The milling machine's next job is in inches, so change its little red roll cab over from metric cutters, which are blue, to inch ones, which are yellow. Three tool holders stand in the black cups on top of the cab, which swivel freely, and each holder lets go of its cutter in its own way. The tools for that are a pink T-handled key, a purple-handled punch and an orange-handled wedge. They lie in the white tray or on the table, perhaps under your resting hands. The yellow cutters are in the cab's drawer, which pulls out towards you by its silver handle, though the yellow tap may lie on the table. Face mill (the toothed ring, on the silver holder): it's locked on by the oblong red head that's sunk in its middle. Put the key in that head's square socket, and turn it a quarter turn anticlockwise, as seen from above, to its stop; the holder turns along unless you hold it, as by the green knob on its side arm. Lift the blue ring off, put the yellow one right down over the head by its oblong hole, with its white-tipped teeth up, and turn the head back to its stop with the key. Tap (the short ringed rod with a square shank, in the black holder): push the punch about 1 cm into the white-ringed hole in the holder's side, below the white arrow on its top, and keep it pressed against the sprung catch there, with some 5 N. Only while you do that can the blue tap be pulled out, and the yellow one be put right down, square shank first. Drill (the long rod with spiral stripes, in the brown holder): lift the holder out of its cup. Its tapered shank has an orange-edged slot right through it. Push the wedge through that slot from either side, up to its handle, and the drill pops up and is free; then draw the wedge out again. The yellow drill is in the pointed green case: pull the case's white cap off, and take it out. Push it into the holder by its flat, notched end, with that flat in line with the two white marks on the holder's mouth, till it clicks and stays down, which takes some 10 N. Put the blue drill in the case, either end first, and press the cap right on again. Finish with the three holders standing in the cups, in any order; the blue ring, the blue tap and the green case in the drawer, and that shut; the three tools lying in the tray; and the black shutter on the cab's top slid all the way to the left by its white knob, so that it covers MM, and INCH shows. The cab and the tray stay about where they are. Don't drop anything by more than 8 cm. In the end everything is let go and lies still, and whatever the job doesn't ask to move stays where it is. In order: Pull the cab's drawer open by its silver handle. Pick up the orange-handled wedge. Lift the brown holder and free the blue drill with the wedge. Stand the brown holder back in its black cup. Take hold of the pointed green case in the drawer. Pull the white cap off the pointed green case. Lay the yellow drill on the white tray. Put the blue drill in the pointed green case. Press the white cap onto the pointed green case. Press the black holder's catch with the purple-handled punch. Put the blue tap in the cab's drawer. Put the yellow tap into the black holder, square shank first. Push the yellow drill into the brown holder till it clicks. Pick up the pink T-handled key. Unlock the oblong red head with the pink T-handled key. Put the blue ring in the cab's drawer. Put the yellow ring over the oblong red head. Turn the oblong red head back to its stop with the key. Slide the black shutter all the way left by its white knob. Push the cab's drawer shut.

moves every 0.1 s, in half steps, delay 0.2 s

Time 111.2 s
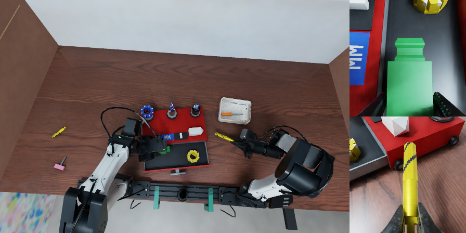C568 R573721312422547542547499588012 L489720300565576505512496401030

R525538510497518510490 L542466529503508456490
R509542507499512508490 L546470531501506452490
R502540504499508508490 L550476527499508448490
R494536496499506510490 L549482517492508446490
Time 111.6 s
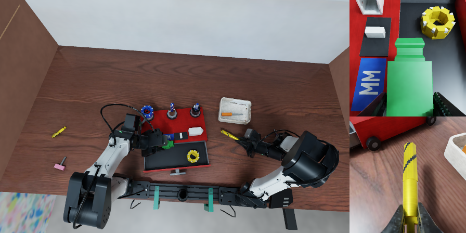C568 R580730316427548549554496584012 L494718306578563505510496401030

R492522495501506510490 L549488513488510445490
R491510493501504508490 L550494505484510445490
R489498491499504510490 L544492503485510449490
R489498489499504508490 L536488496481510457490
